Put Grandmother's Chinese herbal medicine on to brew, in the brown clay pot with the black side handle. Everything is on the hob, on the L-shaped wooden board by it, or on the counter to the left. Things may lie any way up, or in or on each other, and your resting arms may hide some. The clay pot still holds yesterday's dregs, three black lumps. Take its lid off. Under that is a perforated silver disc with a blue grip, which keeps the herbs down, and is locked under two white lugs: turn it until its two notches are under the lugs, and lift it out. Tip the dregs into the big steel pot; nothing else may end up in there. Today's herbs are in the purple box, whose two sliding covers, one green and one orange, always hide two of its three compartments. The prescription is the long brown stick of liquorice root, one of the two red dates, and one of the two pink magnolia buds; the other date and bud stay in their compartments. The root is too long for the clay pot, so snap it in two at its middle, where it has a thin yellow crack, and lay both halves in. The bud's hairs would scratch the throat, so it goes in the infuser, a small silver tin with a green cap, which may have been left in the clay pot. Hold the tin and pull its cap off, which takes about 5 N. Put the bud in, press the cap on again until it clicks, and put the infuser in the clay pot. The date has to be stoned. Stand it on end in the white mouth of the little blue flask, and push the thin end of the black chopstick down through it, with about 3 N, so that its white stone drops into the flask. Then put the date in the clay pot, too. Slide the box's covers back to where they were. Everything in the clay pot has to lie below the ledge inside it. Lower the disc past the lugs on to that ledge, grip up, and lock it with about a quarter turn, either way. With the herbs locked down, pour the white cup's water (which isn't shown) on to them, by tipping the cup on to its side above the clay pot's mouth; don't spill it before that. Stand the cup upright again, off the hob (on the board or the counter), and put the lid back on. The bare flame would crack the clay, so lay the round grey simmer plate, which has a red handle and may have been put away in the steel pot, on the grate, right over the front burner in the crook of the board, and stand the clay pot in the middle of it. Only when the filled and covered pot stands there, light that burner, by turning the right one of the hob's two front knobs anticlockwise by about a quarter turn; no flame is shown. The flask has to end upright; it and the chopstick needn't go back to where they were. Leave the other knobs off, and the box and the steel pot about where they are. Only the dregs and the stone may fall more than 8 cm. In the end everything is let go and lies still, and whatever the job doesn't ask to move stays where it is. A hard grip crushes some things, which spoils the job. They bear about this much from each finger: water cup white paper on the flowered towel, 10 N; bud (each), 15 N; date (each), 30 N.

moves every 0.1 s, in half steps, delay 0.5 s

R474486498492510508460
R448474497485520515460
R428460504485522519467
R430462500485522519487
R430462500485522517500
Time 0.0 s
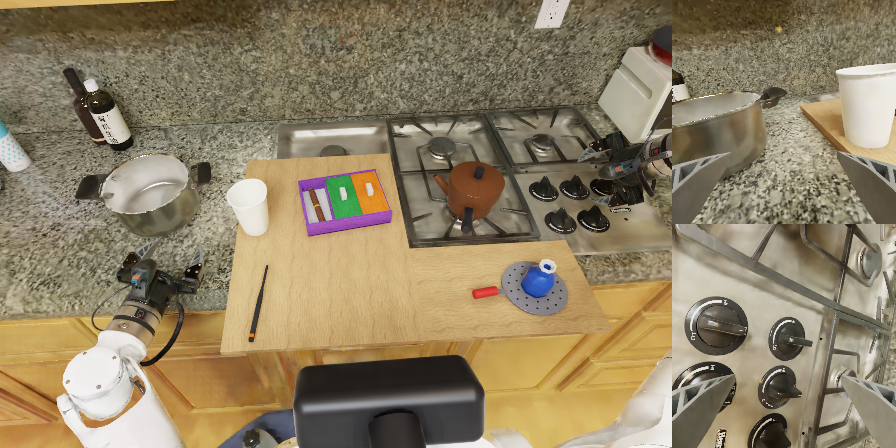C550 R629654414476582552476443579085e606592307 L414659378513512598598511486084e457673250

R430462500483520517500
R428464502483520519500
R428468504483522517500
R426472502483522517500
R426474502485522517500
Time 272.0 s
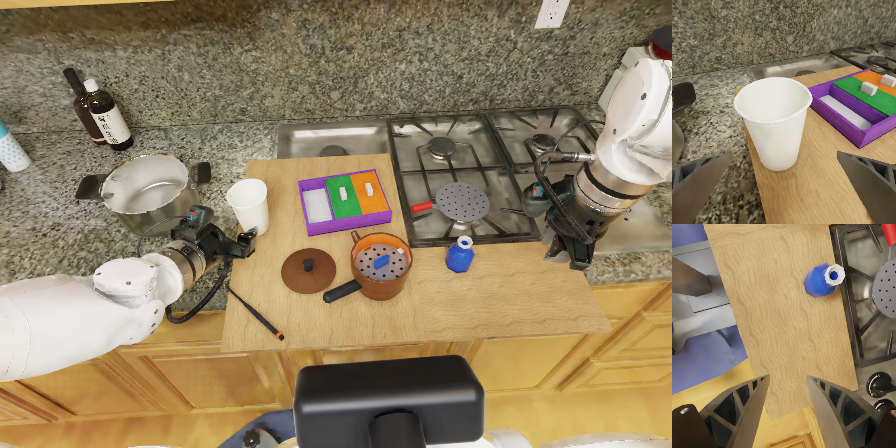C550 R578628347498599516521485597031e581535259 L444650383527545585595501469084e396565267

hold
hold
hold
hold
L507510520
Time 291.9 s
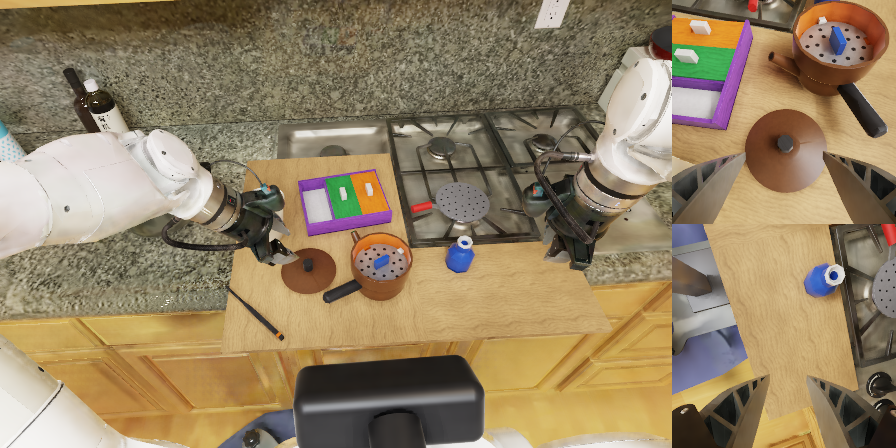C550 R578628347498599516521485597031e581535259 L473650368553583519532501405061e420549287

L500518500498500504495
L500516500498500504495
L500510498498500502495
L500506498500500500495
L500504498500500500495
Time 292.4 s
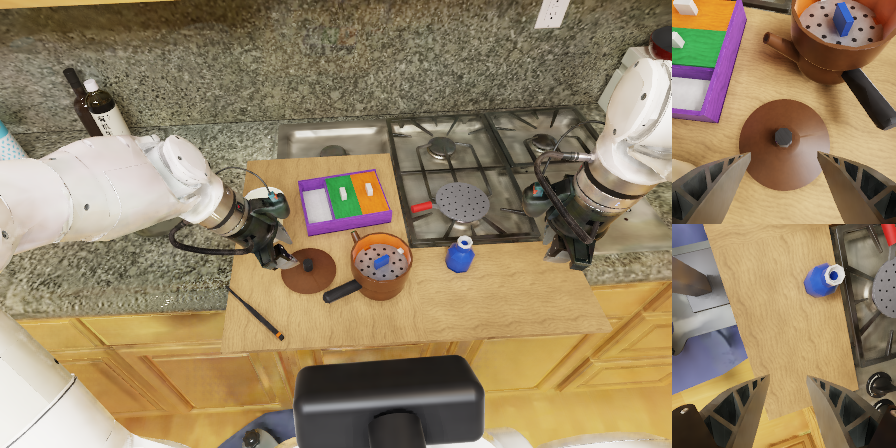C550 R578628347498599516521485597031e581535259 L473655368549586516531500405052e422550290

L498504498500500500495
L498502500500500500495
hold
hold
hold
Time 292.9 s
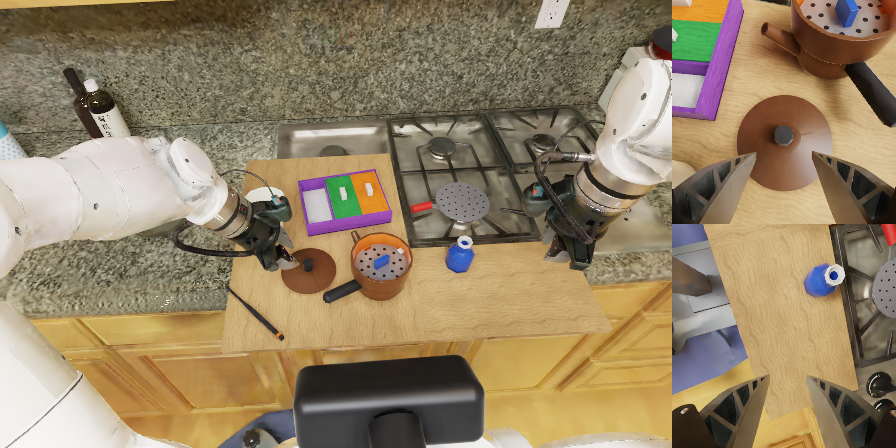C550 R578628347498599516521485597031e581535259 L473657368548586516530500405044e423550291

hold
L512520505
L521534511
L524530507
L518524507
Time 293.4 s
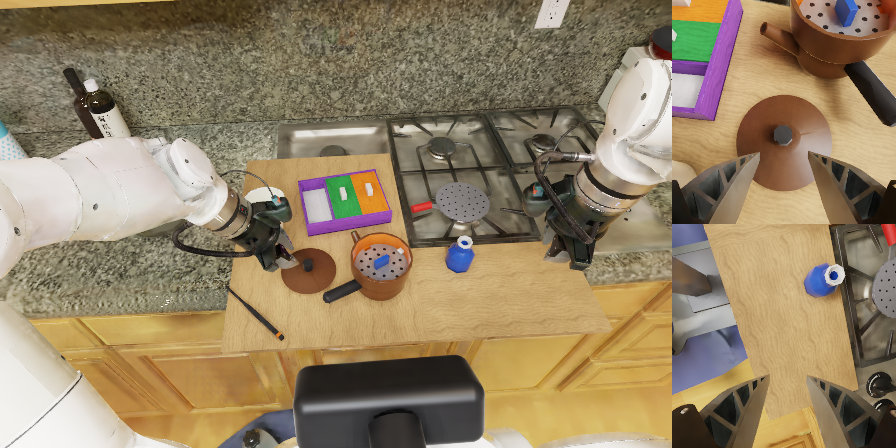C550 R578628347498599516521485597031e581535259 L473657368548586516530500405039e423551292

L516522505
L514520503
L514514505
L510510505
L510510503
L510510503
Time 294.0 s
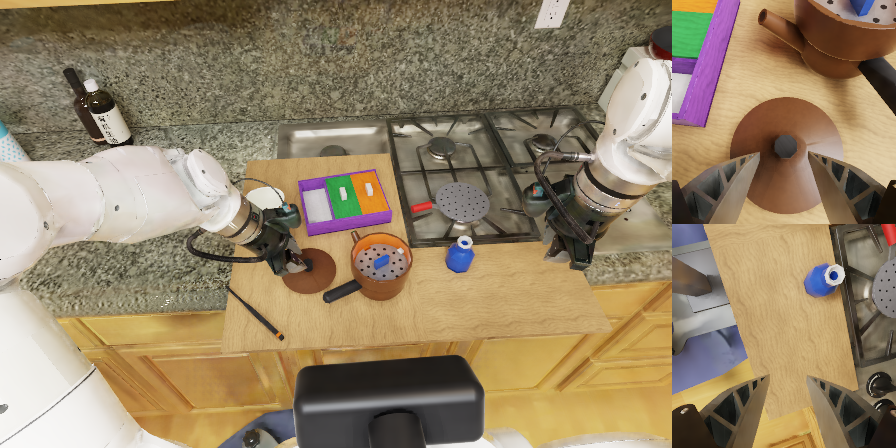C550 R578628347498599516521485597031e581535259 L477665370548587516531500405039e425553296

L510510503
L510510503
L506504502
hold
L502500500498500500462
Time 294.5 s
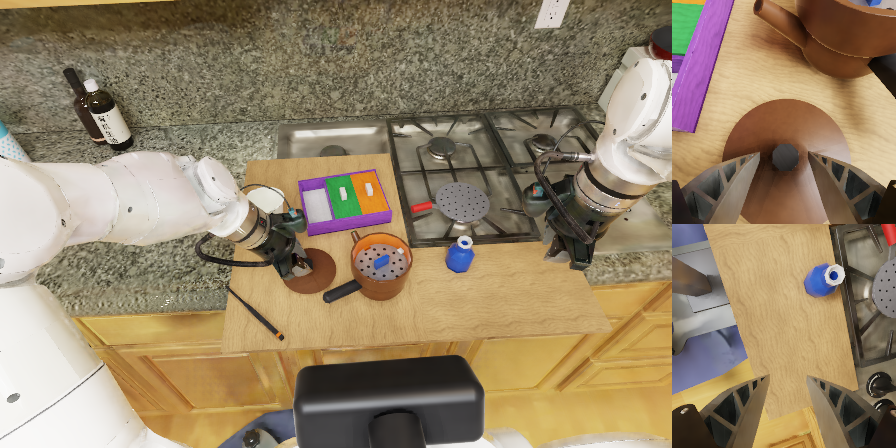C550 R578628347498599516521485597031e581535259 L479668370548587516531500405039e426555299

L502502498498500500462
L502500498500500500477
L502500498500500500483
L502500498500500500483
L500500498500500500483
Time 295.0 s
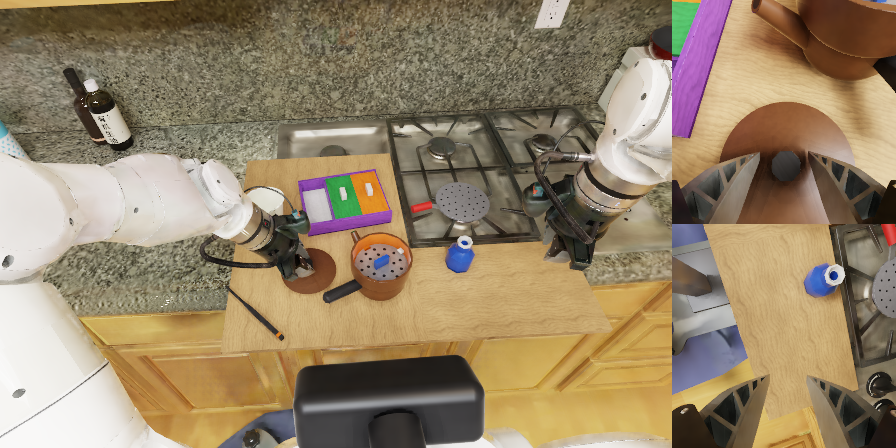C550 R578628347498599516521485597031e581535259 L480669371548586516531500405031e426556300

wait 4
L500470500
L502440500
L508410506502506500490
L514400505502512498490
L516394507504512498490
L514396505504512500490
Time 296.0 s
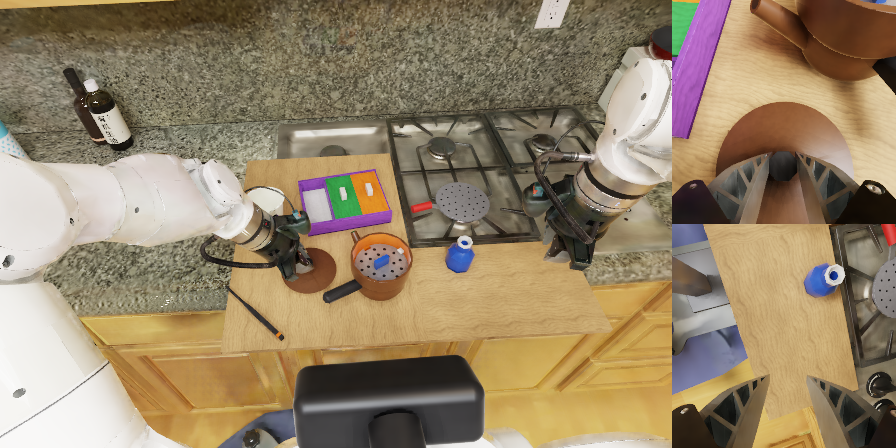C550 R578628347498599516521485597031e581535259 L480669370548587515531500405019e426555299

L522404503504514500490
L530414502504514500490
L549446493502512500490
L559474489502510500490
L555490485500510500490
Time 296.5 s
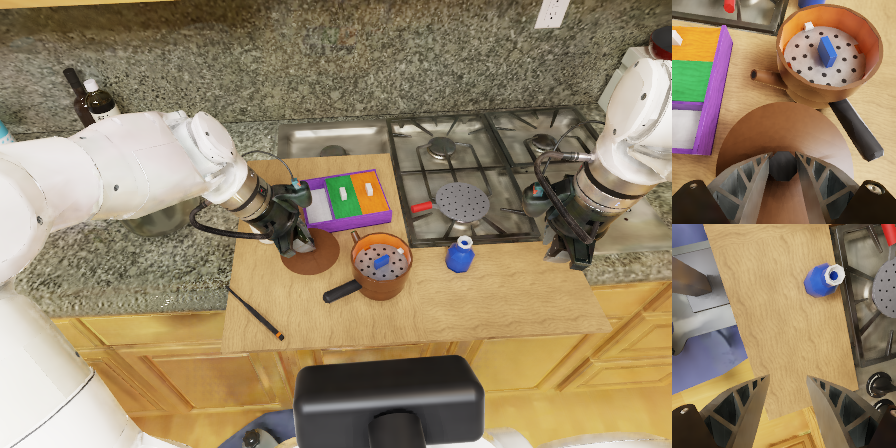C550 R578628347498599516521485597031e581535259 L483648369549587510523498403019e428549293

L531494492
L522506495500504498490
L520516495
L522518495500504500490
L520512497
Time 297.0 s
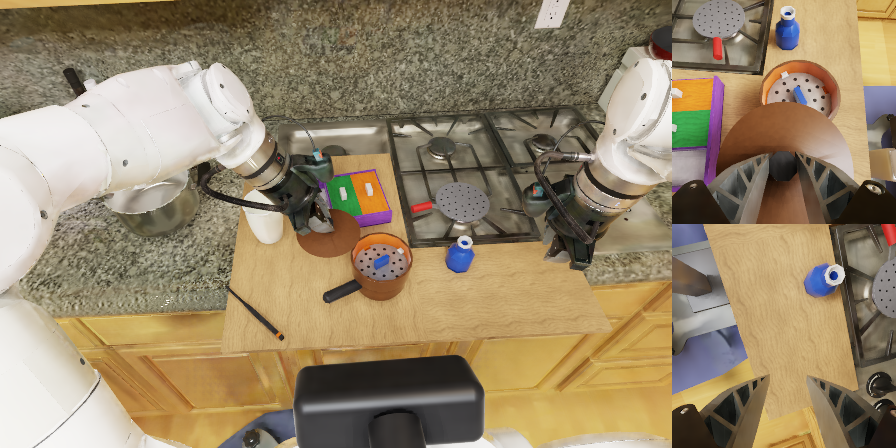C550 R578628347498599516521485597031e581535259 L493634366550587505513499401019e432545291

L516508499502504500490
L514508499
L512508499
L512508499500502498490
L512508499
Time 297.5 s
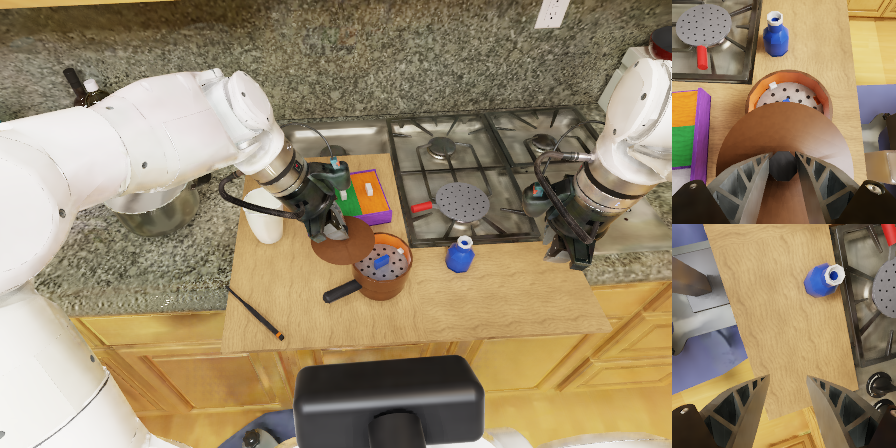C550 R578628347498599516521485597031e581535259 L499637364550587503509498400019e434545292

L508504500
L506500502
L504498504
L504498504
L502496504
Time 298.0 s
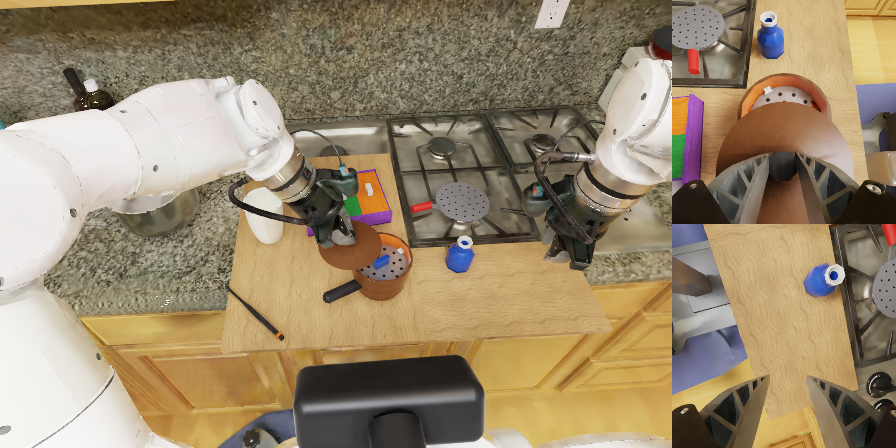C550 R578628347498599516521485597031e581535259 L502639363550586502507499400019e435546294

L502496504
L502496502
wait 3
L524510503
L546520505
L534518498
L528516500
L530516504500500502490
L532518498
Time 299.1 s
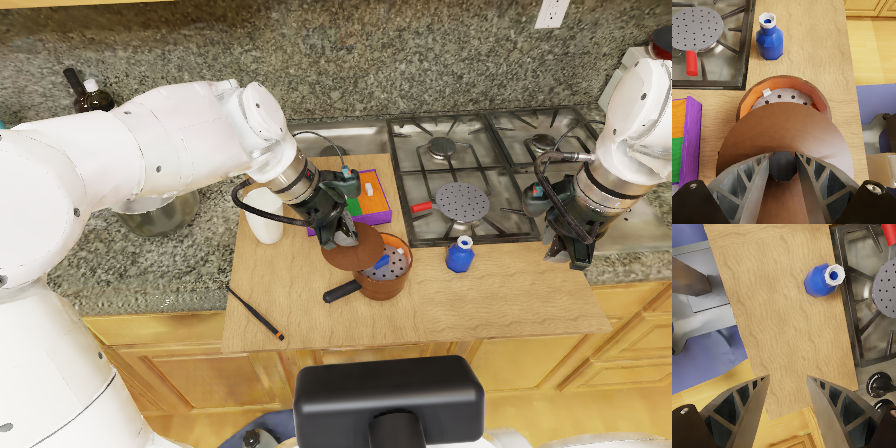C550 R578628347498599516521485597031e581535259 L503640364551586503507499400019e436546294

L522512499
L514516499
L510518501
L508518498
L508514498
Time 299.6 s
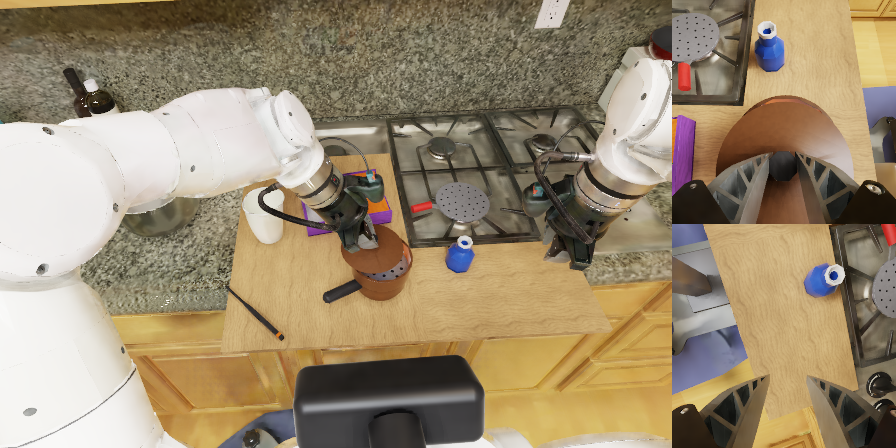C550 R578628347498599516521485597031e581535259 L512643364550586503507499400019e441547298

L506510498
L502512498
L500514498
L500516498
L498510498
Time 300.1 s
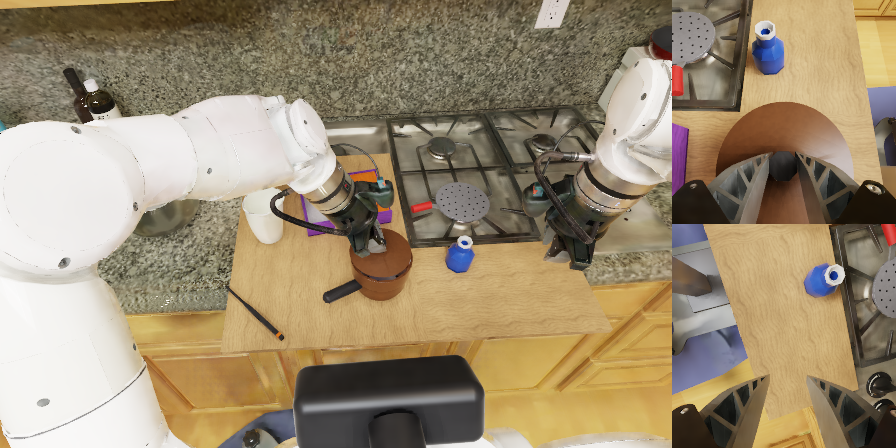C550 R578628347498599516521485597031e581535259 L516647365550586503507499400019e443549300

L498506498
L498504498500502500520
L496504498500502500520
L496504498500500500516
L498504498
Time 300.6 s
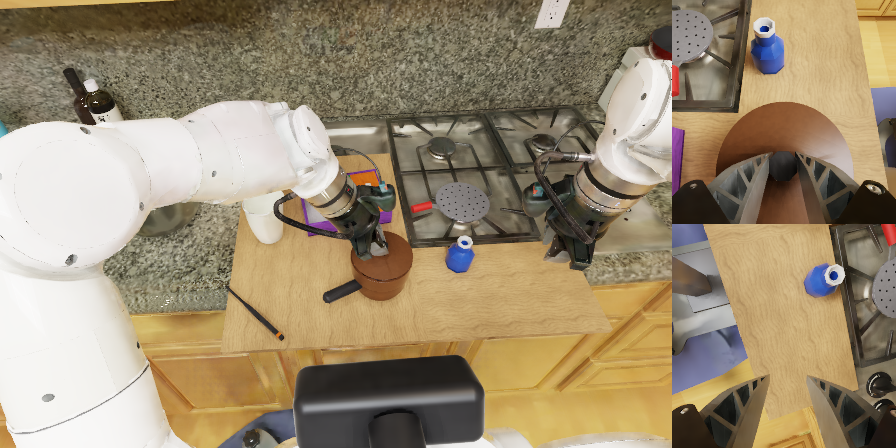C550 R578628347498599516521485597031e581535259 L517649365550586503507499400019e443549301

hold
hold
hold
hold
hold
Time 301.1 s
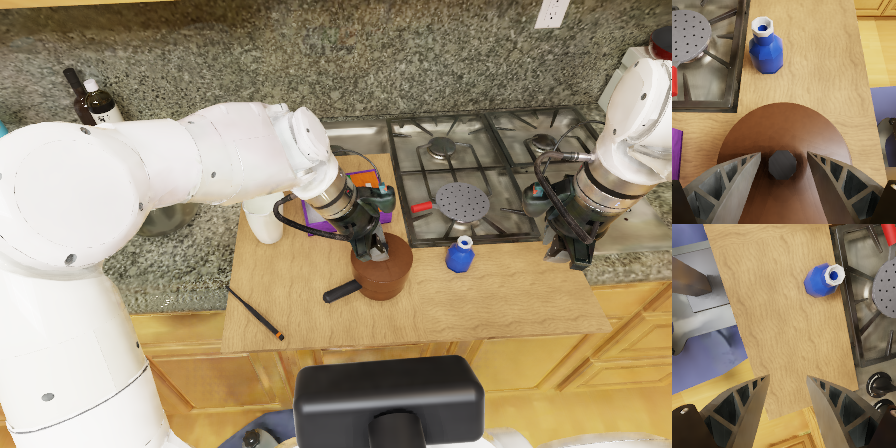C550 R578628347498599516521485597031e581535259 L517649364551586503506500400037e443549301

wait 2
L484476499
L468450496
L458456492502488494500
L457480481505480488500
L452504465505476484507
L454512461505472482507
L456522457505470482500
L458524459505470480500
L462526462503474482500
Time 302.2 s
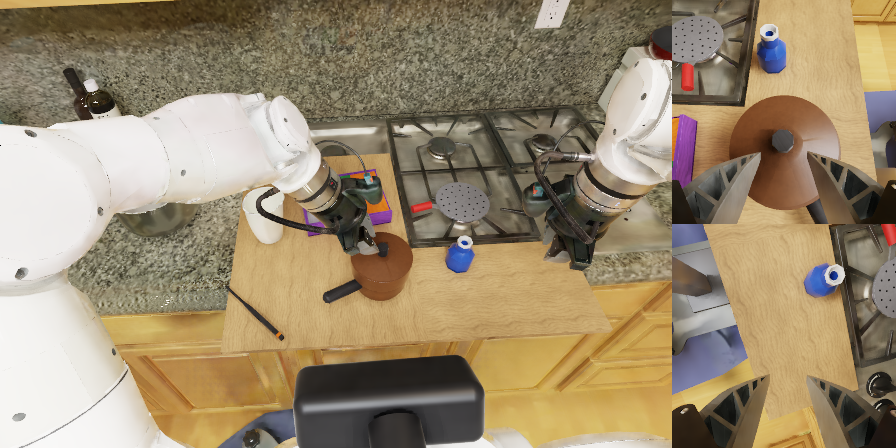C550 R578628347498599516521485597031e581535259 L510643363553585506511501401037e436547295

L470524470503478486500
L475520477503482488500
L487510485502490492500
L489508489502492494500
L488508491502492494500
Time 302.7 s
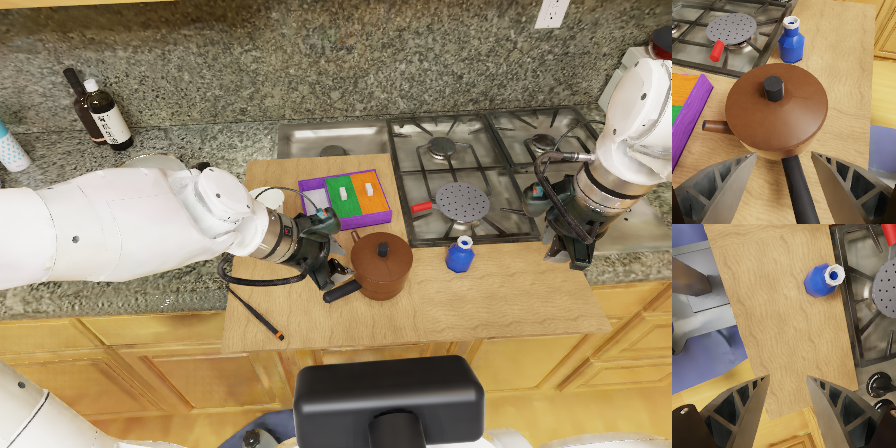C550 R578628347498599516521485597031e581535259 L498648354562573528539502408044e417549280

L487510489500492496500
L488508491502492496500
L490506493502492496500e481516487
L490508491500494496500
L492506494502494494500
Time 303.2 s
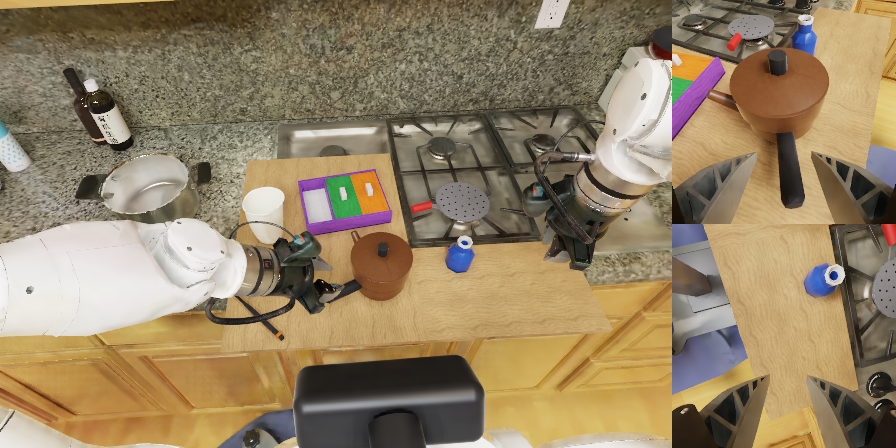C550 R578628347498599516521485597031e581535259 L494652351564568536548501412044e409552274

L494504496502494496500
L496502496
hold
hold
hold
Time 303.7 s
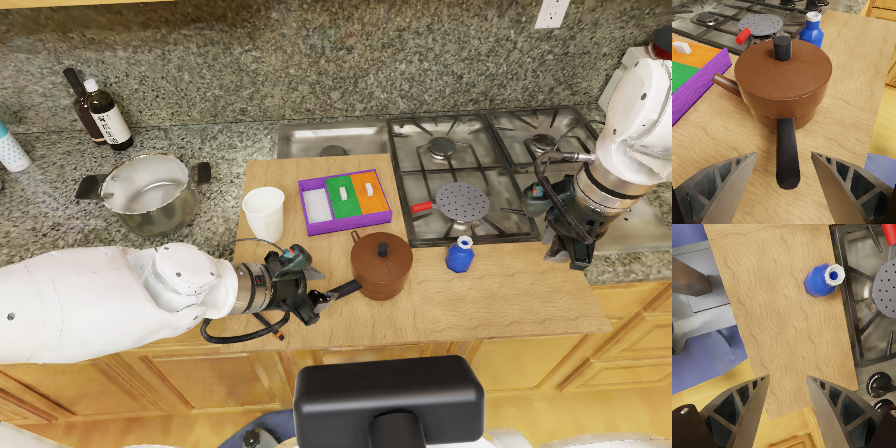C550 R578628347498599516521485597031e581535259 L491654349564565541554500416044e405556271

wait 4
L515514509
L531528518500496500500
L535534518
L531530514
L519520509
L518516507
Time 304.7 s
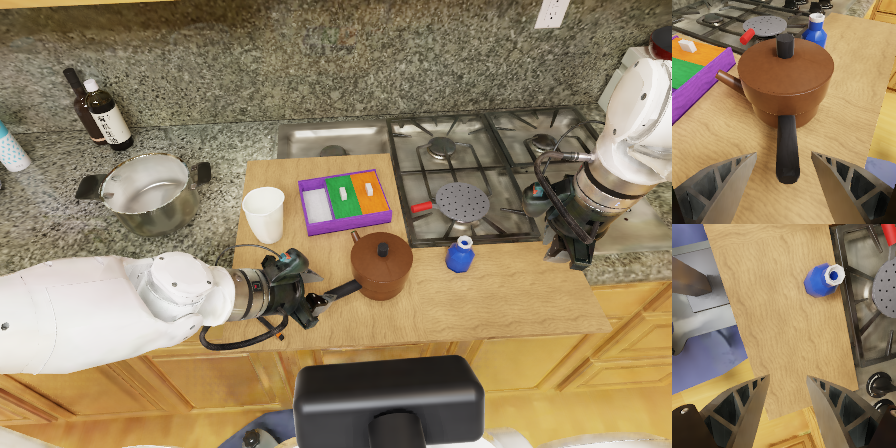C550 R578628347498599516521485597031e581535259 L491655348564564543555500417044e404557272

L517516511
L515516509
L512512507
L508508504
L508508506
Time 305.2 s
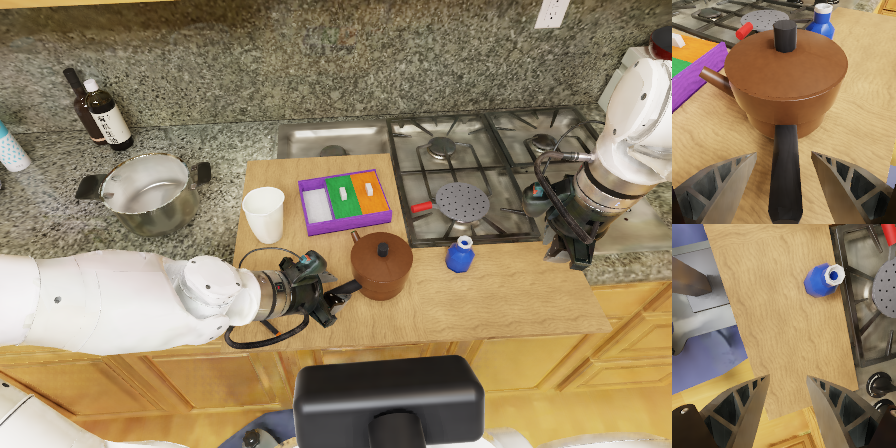C550 R578628347498599516521485597031e581535259 L497661352563564544557500418044e407559283

L510510507
L512510507
L510506505
L504502502
hold
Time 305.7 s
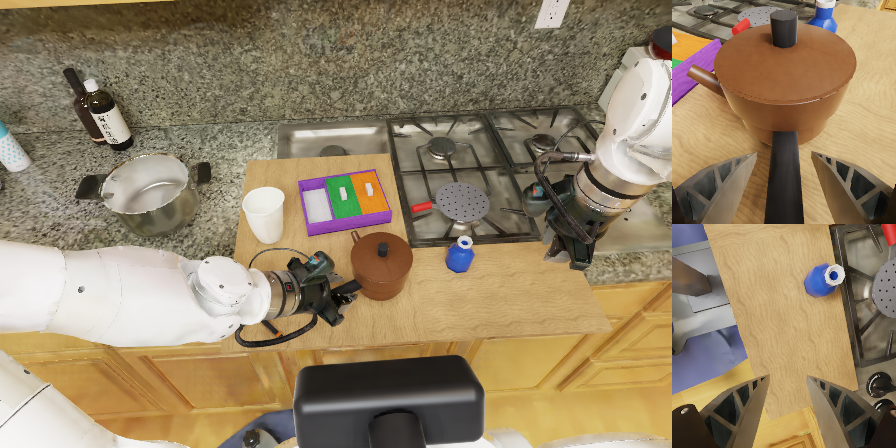C550 R578628347498599516521485597031e581535259 L500664354563564544557500418044e410560288

L502502500500500500460
L502502500500500500460
L502502500500500500471
L500500502500500500481
L500500502500500500480
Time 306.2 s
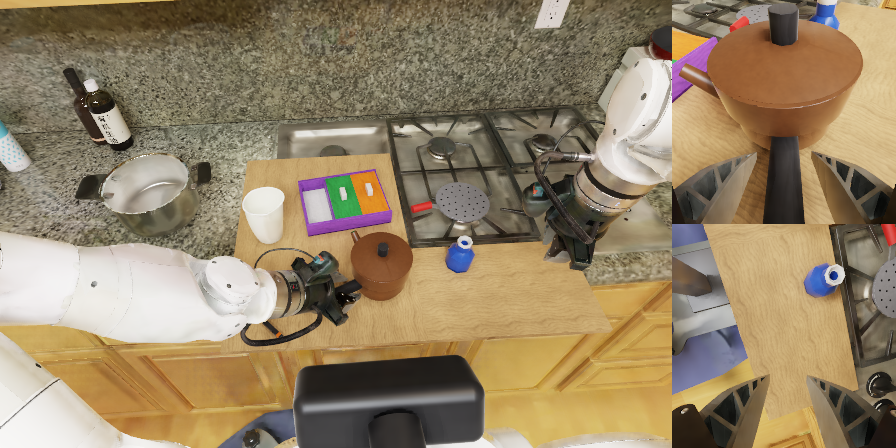C550 R578628347498599516521485597031e581535259 L502666355563564544557500418044e411561291

L500500500500500500480
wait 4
L506472506
L511442513
L534440534
L551454553504502496490
L555472553
L555474551
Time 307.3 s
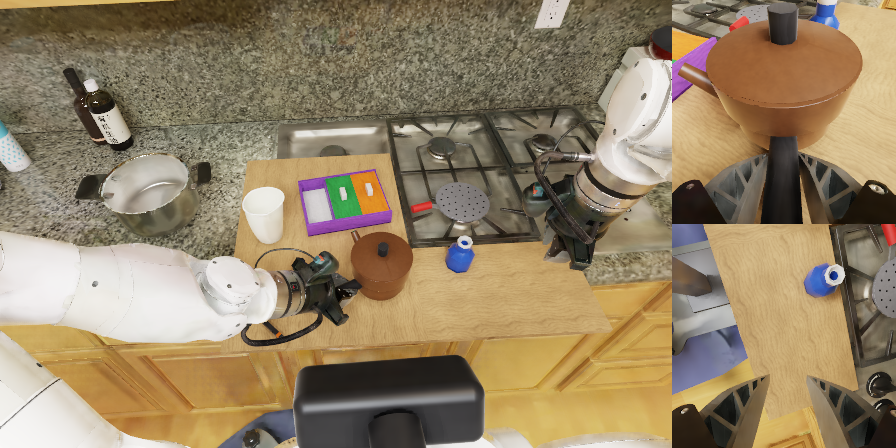C550 R578628347498599516521485597031e581535259 L502665355563565543557500418021e412560291

L555472551
L557472553
L538480534
L538482534
L547484545
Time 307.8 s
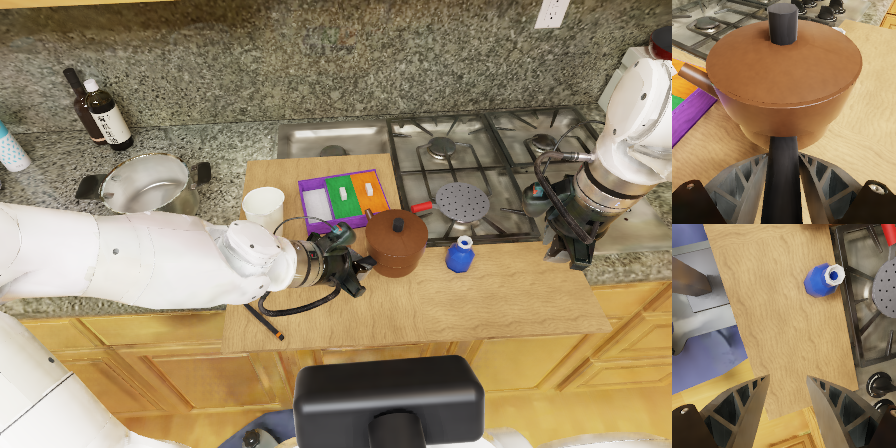C550 R578628347498599516521485597031e581535259 L511657365562565543557499418021e418557295

L559476556e536516536
L538482534e519514521
L538486534502502496490
L547492547
L557488557
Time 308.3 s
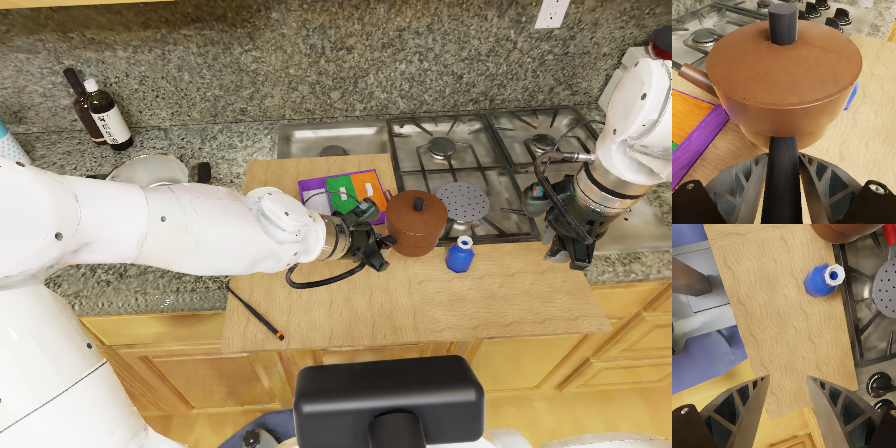C550 R578628347498599516521485597031e581535259 L520654374562566542557499418021e426558302

L538488534
L536492534
L547498545
L557498555
L538494536
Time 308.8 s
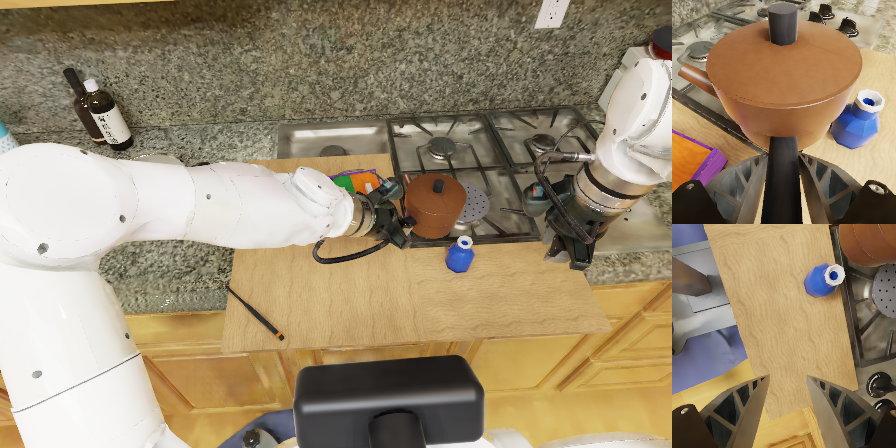C550 R578628347498599516521485597031e581535259 L532653387563565542556499417021e436562310

L538496536502502498490
L547498547
L553498549
L538494536
L528504528
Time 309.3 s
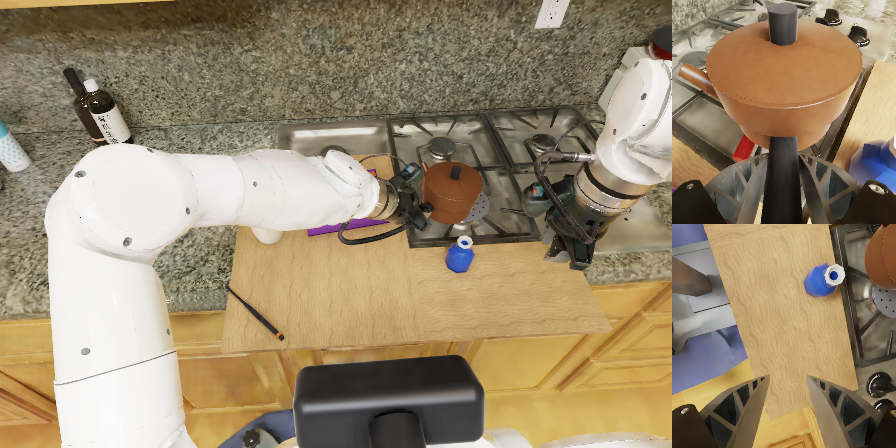C550 R578628347498599516521485597031e581535259 L541654395563565542556500417021e446567316

L525510523
L521512519
L517508519
L509502517
L503504510
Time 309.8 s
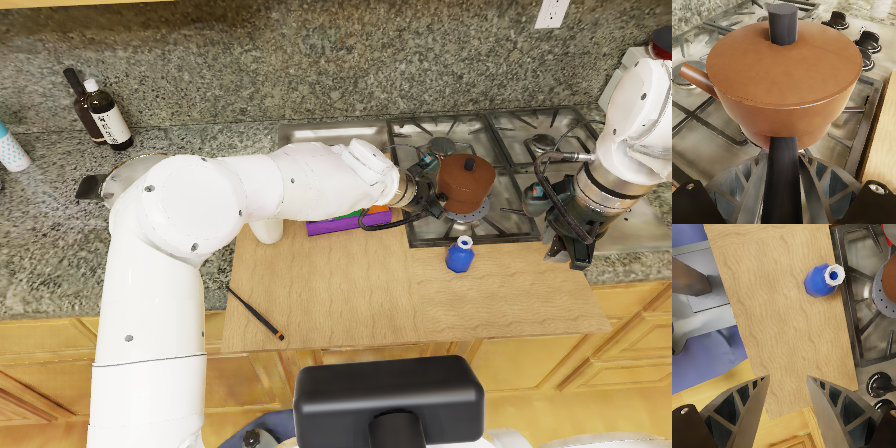C550 R578628347498599516521485597031e581535259 L550657404563565542555500417021e455574320

L502506506
L502508504
L502504504e494512504
L500506506
L500504504
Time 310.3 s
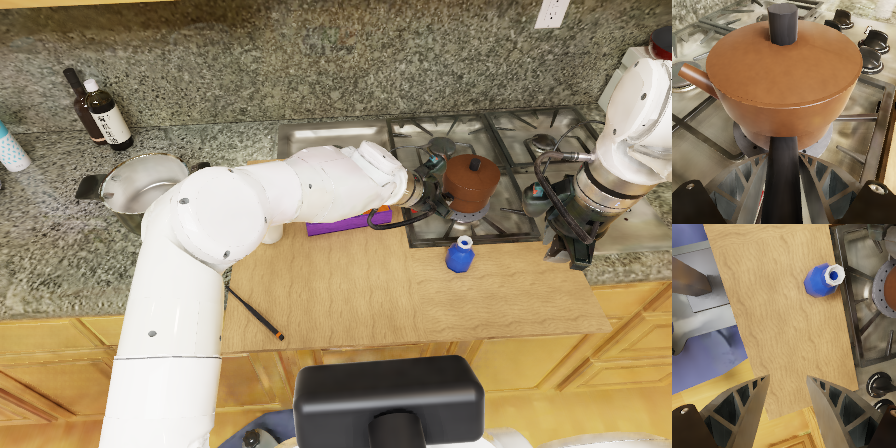C550 R578628347498599516521485597031e581535259 L554661408564565542555500417021e460579322

L500504502
hold
L498502500500500500524
L498502500500500500524
L498502500500500500519
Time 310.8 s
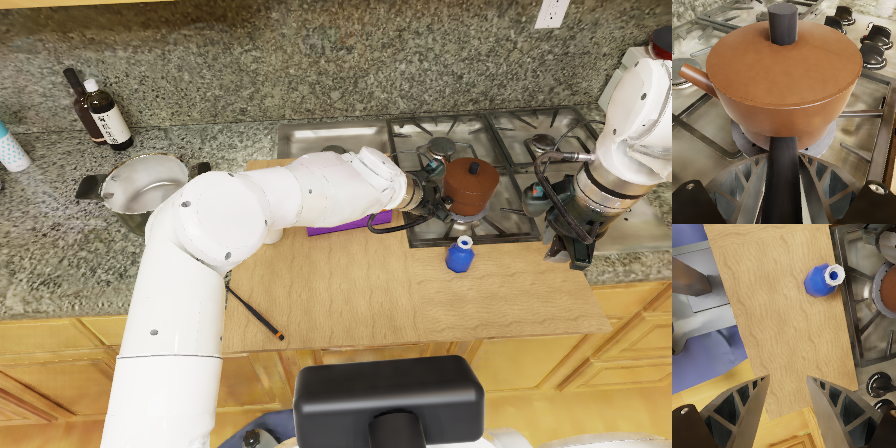C550 R578628347498599516521485597031e581535259 L554663408564564542555500416021e460582323

hold
hold
hold
hold
hold
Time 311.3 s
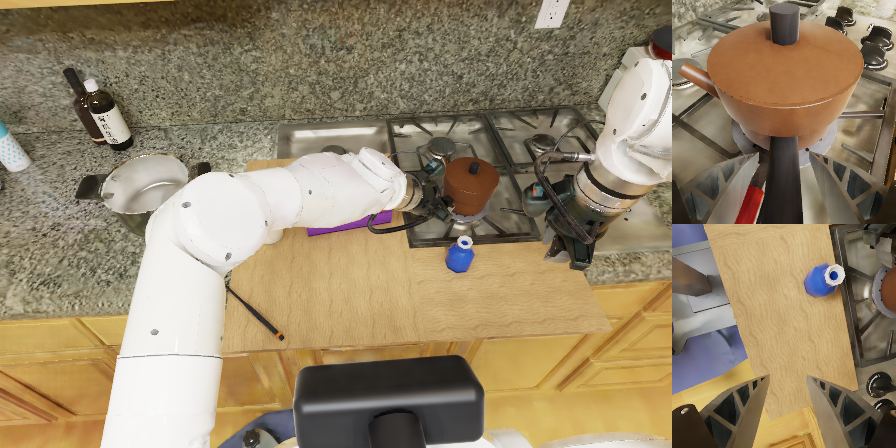C550 R578628347498599516521485597031e581535260 L554663408564564542555500417042e459582323

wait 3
R521512519502510502500 L485484489
R542524539504522504500 L469468480
R542526537504524504500 L467462482
R540526536504526504500 L463466478502502500500
R546528543504528504500 L458468469500504502500
R542526537504524504500 L457472475
R538526534504524504500 L452478473502504506500
R542526539504526504500 L442486468502506508500
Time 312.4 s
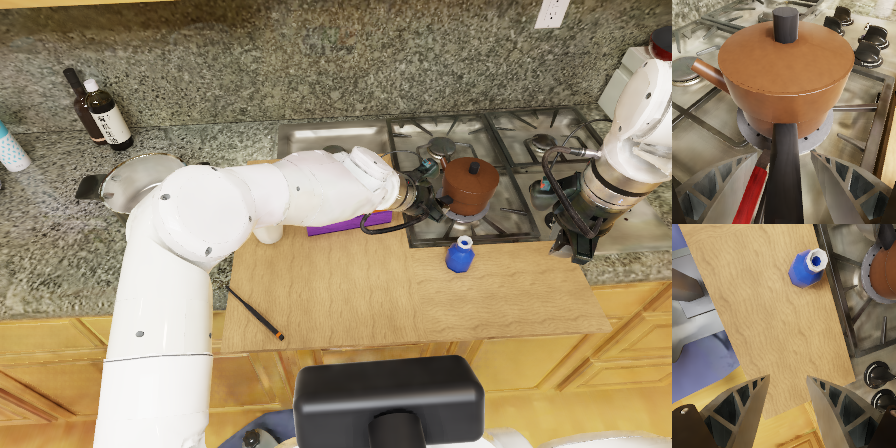C550 R583631351499598518530483594031e582536263 L550660406564564542555500417043e455578322

R544528539504524504500 L438484468500506508500
R544528537504524504500 L438486468500506508500
R544528537504526506500 L438486468500506508500
R544528539504526506500 L434488466500506508500e450480469
R527518522502516502500 L461490480502502506500e465490480
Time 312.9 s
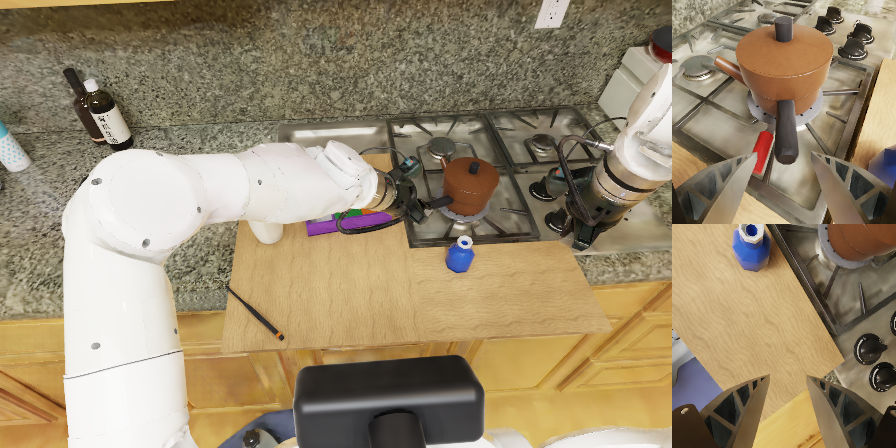C550 R593637361500597522551481584031e586539272 L539654399563566540552502415043e445569317

R527518522502516502500 L463490480500502504500
R534520534504522504500 L452486469500508506500
R544526539504526504500 L434484470502506508500
R527516524502514502500 L461490482
R527516524502514502500 L461492480500504506500
